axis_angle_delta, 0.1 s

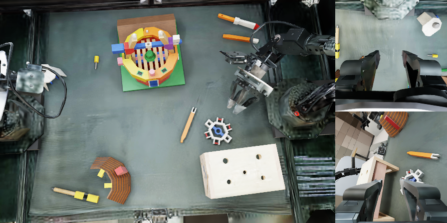R -9 -232 128, -69 60 -41, 61 17 -77, 31. L 4 326 273, 1 0 -100, 100 1 1, 37. Camera -191 -26 901, 23 -2 -97, -5 -100 0

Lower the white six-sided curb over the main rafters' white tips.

right position: 0.0 -0.4 -0.7; rotation: 0.48 -0.52 0.71 10.6; gripper: 3.2
left position: 0.0 0.0 0.0; gripper: 3.8
